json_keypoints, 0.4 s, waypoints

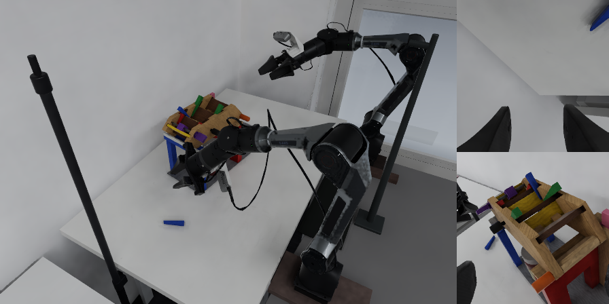R 338 -118 319, 58 74 -34, 69 -67 -27, 88. L 409 301 165, 69 21 -70, -65 60 -46, 34. Camera -27 787 775, 38 -68 -63, -87 -49 0
{"right": {"points": [268.0, -206.7, 359.6, 300.6, -81.9, 334.0, 375.2, -153.9, 304.6]}, "left": {"points": [326.3, 275.2, 248.5, 390.8, 317.3, 152.6, 426.2, 284.5, 177.4]}}

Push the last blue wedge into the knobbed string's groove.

{"right": {"points": [268.0, -206.8, 359.6, 300.8, -81.9, 334.0, 375.4, -154.2, 304.7]}, "left": {"points": [307.3, 273.6, 184.5, 364.1, 327.3, 89.5, 393.1, 282.3, 96.8]}}
